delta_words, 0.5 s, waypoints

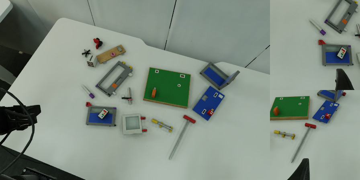R 254 451 -135, 12 53 84, 99 3 -16, 100. L -269 417 127, 23 80 55, 97 -24 -6, 36. Camera 733, 0 92 40, 100 0 0

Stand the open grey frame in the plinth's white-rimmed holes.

L right 66 down 75 away 129 tipnear 26 ccw 22 tipright 7 close 1
